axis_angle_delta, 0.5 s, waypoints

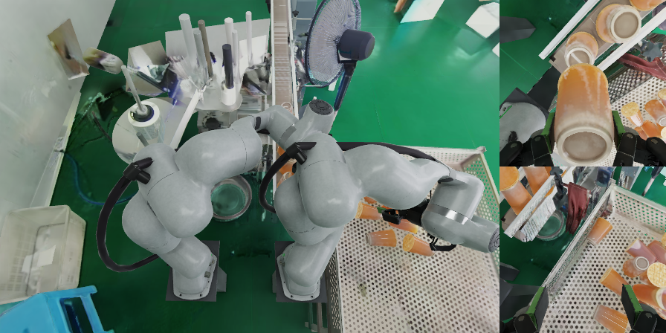R 171 -524 233, 56 32 -77, 49 -87 0, 88. L 308 -223 241, -6 -1 -100, 74 -67 -4, 66. Camera -162 -27 1178, 45 1 -89, 1 -100 -1

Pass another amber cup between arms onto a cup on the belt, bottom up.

right position: 0.1 -0.1 -0.1; rotation: 0.52 -0.77 0.38 0.5
left position: 1.5 2.6 -0.3; rotation: 0.16 -0.99 -0.03 3.7; gripper: 4.3
